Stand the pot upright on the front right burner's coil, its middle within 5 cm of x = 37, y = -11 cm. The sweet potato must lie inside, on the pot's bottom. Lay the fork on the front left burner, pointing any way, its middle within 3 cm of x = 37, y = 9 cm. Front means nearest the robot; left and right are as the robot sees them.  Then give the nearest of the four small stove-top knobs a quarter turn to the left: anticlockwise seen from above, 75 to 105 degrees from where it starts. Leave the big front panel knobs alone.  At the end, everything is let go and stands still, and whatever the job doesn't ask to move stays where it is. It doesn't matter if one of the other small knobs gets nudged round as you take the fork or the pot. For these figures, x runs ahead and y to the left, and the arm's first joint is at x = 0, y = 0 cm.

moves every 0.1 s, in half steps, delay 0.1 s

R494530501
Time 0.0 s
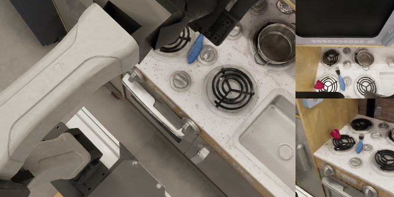C575 R528637324552567553572500430074

R488558502502502498500
R477596496
R471600489490502510500
R473606489490504510500
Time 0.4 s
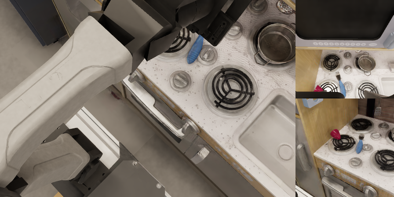C575 R527643325554562556572500431074

R476602494495504505500
R469618490493504507500
R471600485490504510500
R473600485492506510494
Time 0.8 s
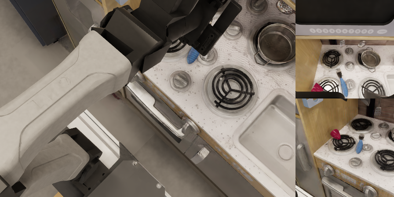C575 R525655326555562556572500430074

R476600491495506505494
R469618486493506507500
R468604482490506510500
R470604481489506508500
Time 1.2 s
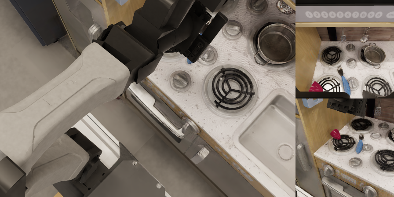C575 R523665327557559557571500429068

R473612485491506508500
R467634480488506511500
R468620474484504513500
R491608467486506511500
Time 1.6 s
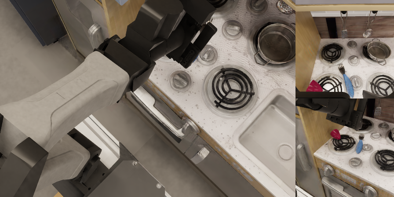C575 R521676328558558557570501429068

R519598470491506506500
R524606465489506506500
R533596453484502511494
R542572453486498511494
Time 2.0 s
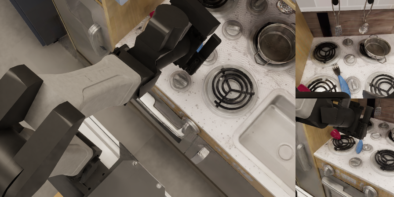C575 R530686326563556554565500424062

R557544460489496508500
R539526480493492505500
R546512493496492503500
R553512492498492502500
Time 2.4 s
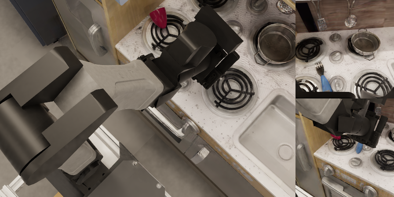C575 R538688322563557553564500423062

R566516483496494503500
R548518486496494503500
R537518491496492503500
R529522492497492505500
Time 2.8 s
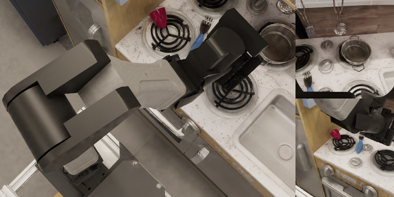C575 R549687320564556553564500423062

R531522490497494505500
R525522491497494505500
R517524493497494505500
R511526492495496507500
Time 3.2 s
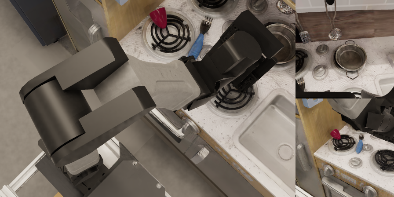C575 R555686319564555553564500423062

R509526492495496507500
R509524492495496507500
R506528491495496507500
R504530491496496509500
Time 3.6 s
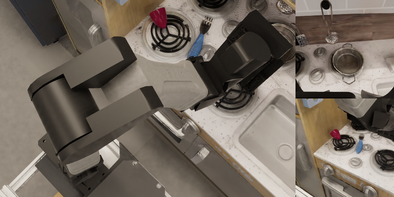C575 R559685319565554554564500423062

R500532492496496509500
R496530493496498509500
R491532494494498509500
R489532494494498509500
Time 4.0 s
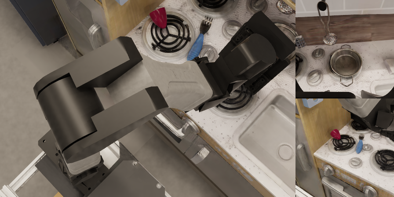C575 R560685319565554554564500423062

R491532494495498507500
R491530494495498507500
R491526494495498507500
R493516495497498505500
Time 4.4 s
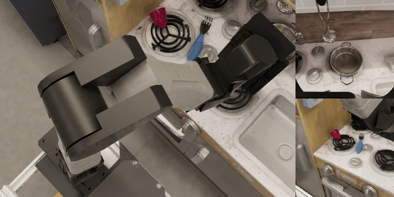C575 R559688318563556553565500424062

R495510497
R497506496
R498504498
R498504498
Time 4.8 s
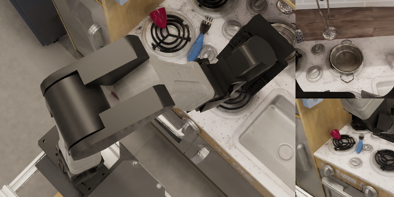C575 R559689318562557553565500424062

R496504499
R496502499
R498502498
R498502498
R498502498
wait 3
R512514508
R523524516
R535526522
R540504525503500493500
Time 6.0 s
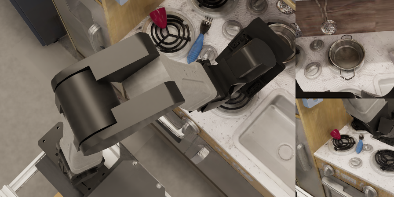C575 R559695318559562552565502424062

R540488529504500491500
R536486528504500491500
R532492526504500491500
R529494523503500493500
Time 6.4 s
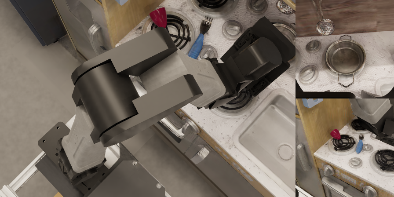C575 R563697320560560553565501424062

R527494523503500493500
R527492525503500493500
R527492525503500493500
R523488524503500493500
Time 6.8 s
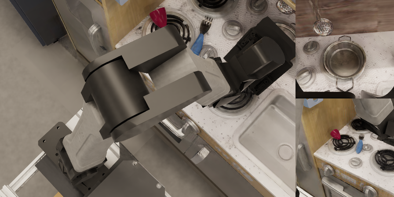C575 R565699321560561552565501424062

R519484523503500493500
R516482521505500493500
R516484519503500493500
R514486518503500493500
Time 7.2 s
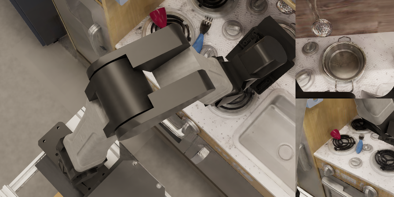C575 R566699321560560552565501424062

R514484518503500493500
R511486516503502493500
R508492509
R504498501
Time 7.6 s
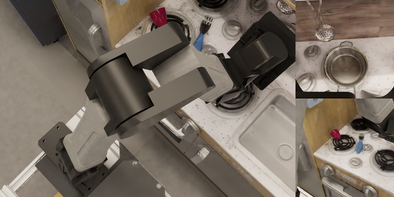C575 R567697324561558554566500425062

hold
hold
hold
hold
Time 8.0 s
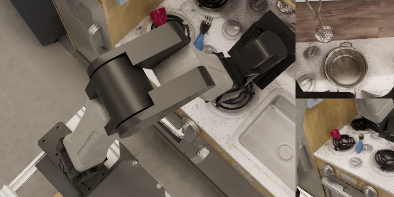C575 R567697324562558553565500424062

R500498500500500500460
R500498500500500500460
R500498500500500500460
R500500500500500500468
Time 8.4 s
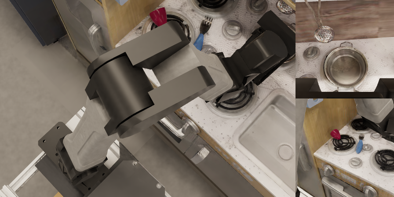C575 R567697324562558553565500424032

R500500500500500500469
R500500500500500500469
R480484483500496500490
R460470465
R444460454500494500490
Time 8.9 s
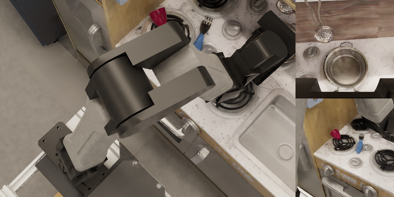C575 R566697323561558553565500424032

R436462443502492498490
R434472436502488498490
R428488433500488498490
R426494435500486498490
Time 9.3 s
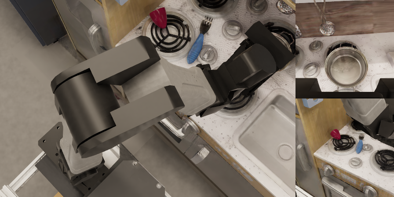C575 R557692313561558554566501424032

R427494441500484498490
R435492450501484496490
R446492462501486496490
R449506471500486498490
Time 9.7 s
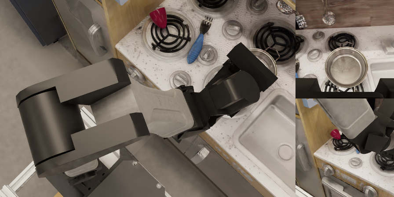C575 R549691304560558556568501427032

R457514476500488500490
R459520478500490500490
R466514480500490498490
R470510483501490496490
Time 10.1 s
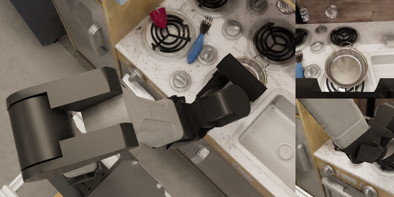C575 R545694301557559557570502428032

R473508485501492496490
R473508487500492498490
R471510487500492498490
R473510487500492498490
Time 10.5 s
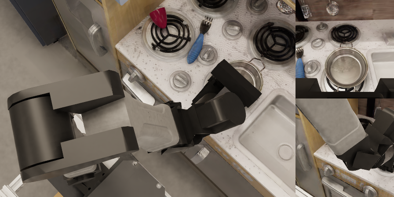C575 R543695300557558558571502429032

R475508489500494498490
R478504494500494498490
R481502496500494498490
R481502496500494498490
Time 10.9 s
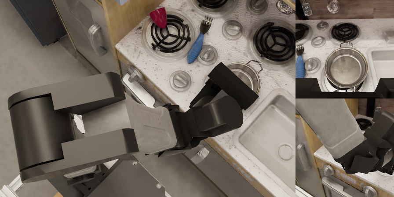C575 R542696299557558558571501430032

R483502495
R481502496
R487500496
R494496499
hold
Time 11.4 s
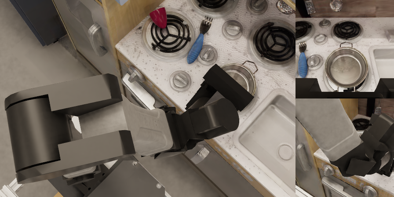C575 R540696298556558560572501431032

hold
hold
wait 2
R502500500500500500523
R500500500500500500523
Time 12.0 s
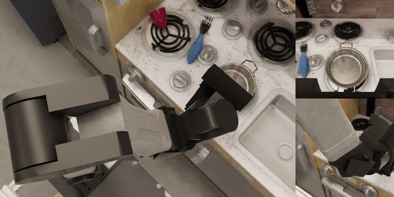C575 R540696298556557560573501431033

R500500500500500500522
hold
hold
hold
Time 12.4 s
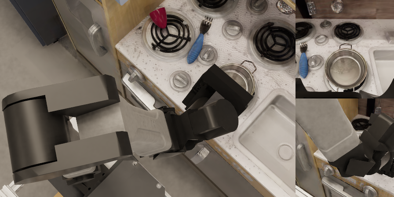C575 R540696298556557560573501432055

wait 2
R483476485504484501500
R465450468506468501500
R462430481511454494500
R475418509515442481500
